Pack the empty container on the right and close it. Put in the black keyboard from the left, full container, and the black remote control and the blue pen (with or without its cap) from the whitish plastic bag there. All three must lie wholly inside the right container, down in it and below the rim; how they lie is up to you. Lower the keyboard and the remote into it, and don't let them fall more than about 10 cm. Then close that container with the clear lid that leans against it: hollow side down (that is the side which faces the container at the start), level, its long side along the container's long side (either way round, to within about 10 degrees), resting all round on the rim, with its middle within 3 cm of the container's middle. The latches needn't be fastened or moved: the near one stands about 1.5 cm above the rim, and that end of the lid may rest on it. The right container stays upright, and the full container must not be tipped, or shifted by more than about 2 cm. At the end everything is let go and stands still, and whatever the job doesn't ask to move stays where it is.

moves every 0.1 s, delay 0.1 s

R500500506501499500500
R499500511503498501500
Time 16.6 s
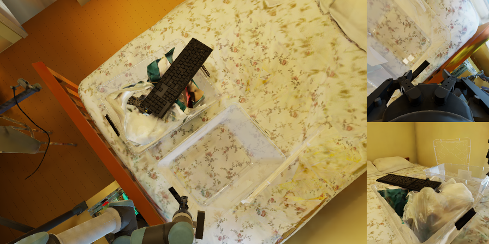C582 R499743191501600499488499401085

R499499527507496501500
R498499538510494502500
R497498555513491503500
R496498563515490503500
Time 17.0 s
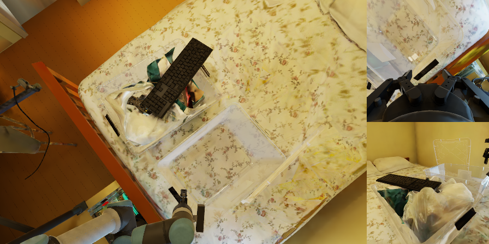C582 R499742203499600510495510401085

R496498570517489503494
R496498571517489503494
R496498571517489504493
R496498571517489504500
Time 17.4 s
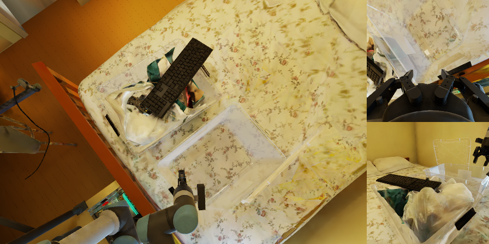C582 R498741229493595530507531405079

R496498570517489504500
R495498570517489504500
R495498570517489503500
R495498570517489503500
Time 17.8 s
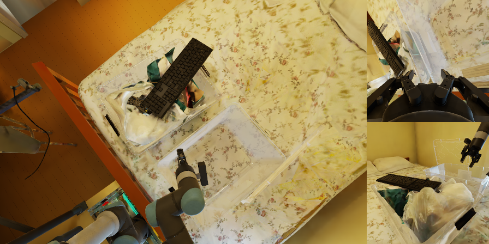C582 R497740254483586548518551416077

R496498570517489503495
R496498570516489504495
R501501569516489504494
R505502568515489503500
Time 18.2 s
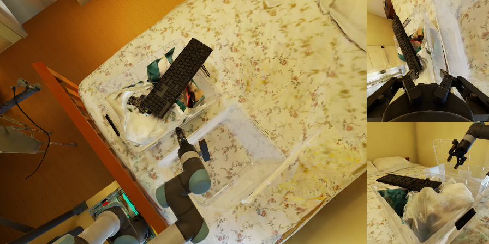C582 R496739279473573562526568431072

R514507565515490503500
R519508563513491503500
R526512561513492503500
R529513560512492502500
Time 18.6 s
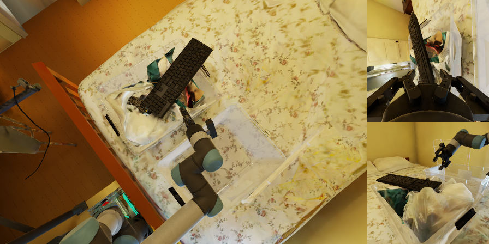C582 R503741302463560571530580448071

R531515559512492502500
R531514559511492503500
R529517558511493503500
R527518558511493503500
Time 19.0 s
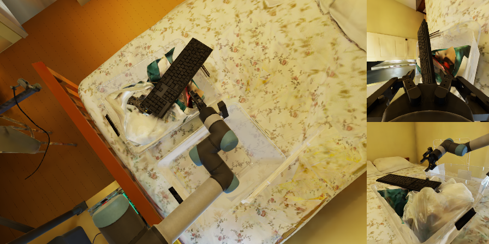C582 R515745324455548575532587463071

R521520550509494502500
R516519542507495502500
R508517527504497501500
R504514519503498501500
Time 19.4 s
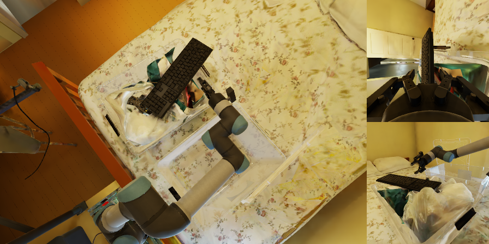C582 R522751339449540576533591474071

R500508508
R500505504
R499503500
R499502500
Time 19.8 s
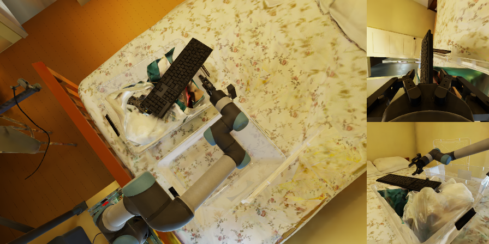C582 R522753341449539577533591476071

R499503500
R499503500
R499502500
R499502500
hold
R498502502
R497503504
R493506508
R491508512500499500500
R488510516
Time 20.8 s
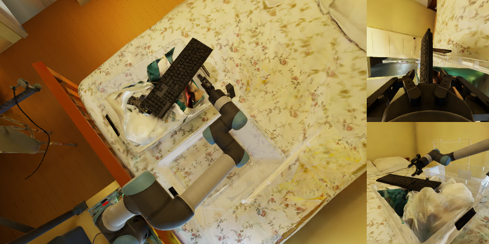C582 R520754343448539576532591476071

R487511519
R486511519
R487510519
R488509518
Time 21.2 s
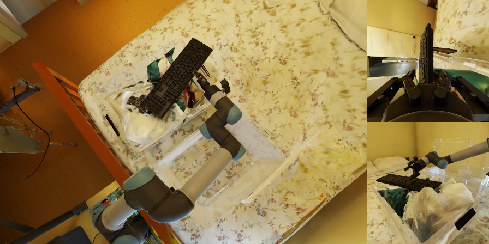C582 R515758350448538576532591476071

R488509519
R490507516
R491507514
R494504509
